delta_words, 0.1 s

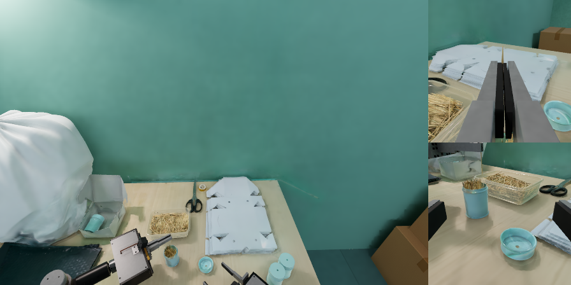R 1 669 285, -70 11 71, 71 0 70, 69. L -161 643 390, 85 4 53, 53 0 -85, 0. Base. Camera 770, 0 55 83, 100 1 0

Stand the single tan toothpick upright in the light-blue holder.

R right 0 open 1 L down 19 near 1 close 1
